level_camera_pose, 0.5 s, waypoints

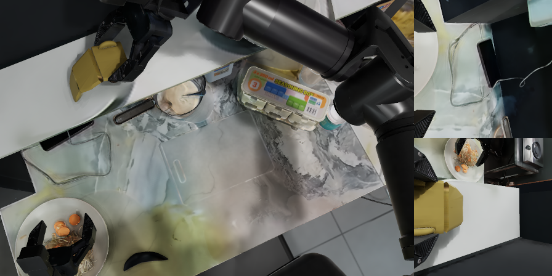R -196 626 301, -68 68 -27, -38 -1 92, 73. L -359 912 16, -15 58 80, 99 2 16, 103. Camera 1021, 0 97 23, 100 0 0
R451657325432568473462499592073 L410728254485558580599502516103

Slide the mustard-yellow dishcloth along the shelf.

R463670330432568472462500592066
